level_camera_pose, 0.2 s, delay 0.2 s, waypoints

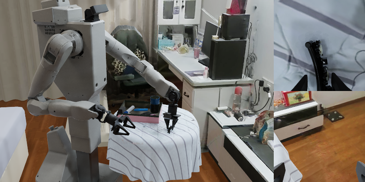R -36 758 1439, 87 36 -34, -36 0 -93, 89. L 212 856 1654, -11 97 -23, -90 0 43, 29. Camera 876, 0 34 94, 100 0 0
R491689610587536466464500407089 L553714663489597477410500543029

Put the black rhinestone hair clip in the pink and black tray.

L554696663489597477410500543000
